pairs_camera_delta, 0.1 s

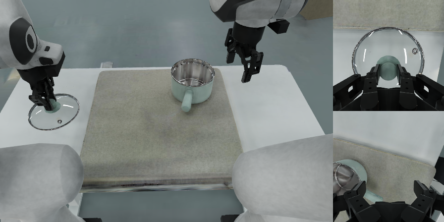R 203 -117 723, -1 68 73, 30 70 -64, 85. L -360 -29 779, 1 68 73, 5 73 -68, 30. Camera 722, -1 -68 -74

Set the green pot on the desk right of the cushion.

R: position x=-12 y=-8 z=+32 rotation rx=+0.4 ry=-5.2 rz=-4.9 | L: position x=-29 y=+20 z=+18 rotation rx=+0.0 ry=+1.3 rz=+1.5 grip=-30
